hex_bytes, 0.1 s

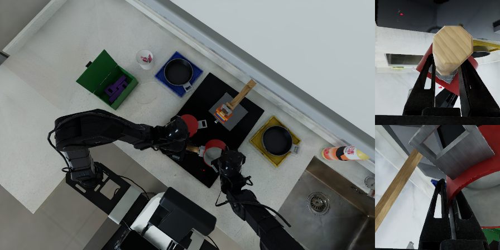R 141 768 36, 7 78 62, -81 41 -43, 4. L 19 794 41, 65 75 -15, 27 -5 96, 21. Camera 900, 0 99 17, 100 0 0

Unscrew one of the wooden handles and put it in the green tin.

8047FE7FE800800800FFF8007FF80074E80A8A6FFF
